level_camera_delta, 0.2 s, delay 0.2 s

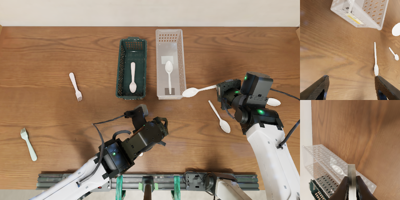R 270 596 218, -7 76 65, 21 64 -73, 10. L 35 605 74, 50 71 49, 69 -67 27, 56. Camera 750, 0 96 27, 100 0 0

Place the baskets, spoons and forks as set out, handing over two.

R464490458535524507490 L527489520509477467501
